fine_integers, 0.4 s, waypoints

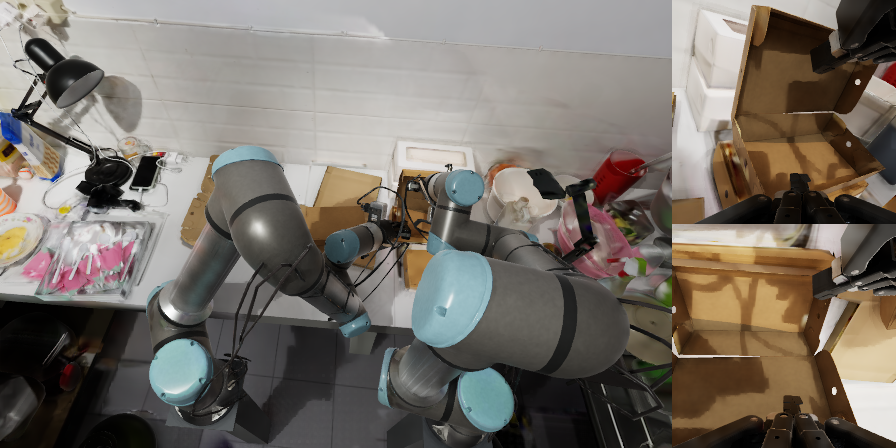R 554 -215 196, 64 11 -76, -3 99 11, 0. L 483 -177 109, 62 -60 -51, -49 -80 35, 1. Camera -165 -1 1015, 57 2 -82, 7 -100 2
55442,-21469,19639,75,24449,1492,0,48255,-17682,10876,22952,-4130,11024,70

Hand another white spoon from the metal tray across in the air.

51133,-20521,18365,-5568,24033,630,0,47784,-13896,12124,23553,-3508,8879,0
